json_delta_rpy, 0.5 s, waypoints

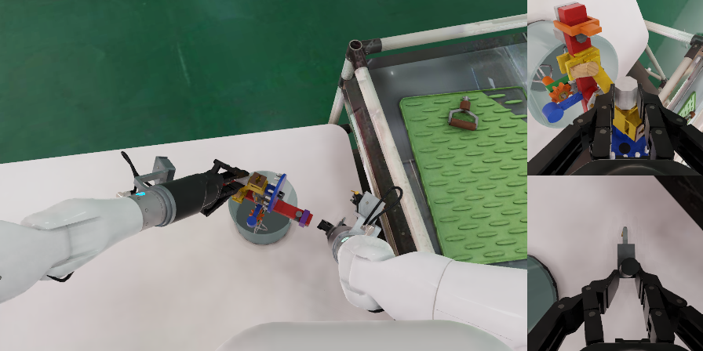R 509 -175 67, 40 -6 -92, -52 -84 -17, 17. L 583 49 216, 51 -52 -69, 65 -30 70, 22. Camera 235 -3 1037, 40 1 -92, 2 -100 0

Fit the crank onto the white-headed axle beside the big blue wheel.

{"right": {"position": {"x": -34.8, "y": 45.7, "z": 52.2}, "rotation": {"roll": 15.4, "pitch": 15.0, "yaw": -24.8}, "grip": 0.00}, "left": {"position": {"x": 0.1, "y": 0.1, "z": 0.0}, "grip": 0.00}}
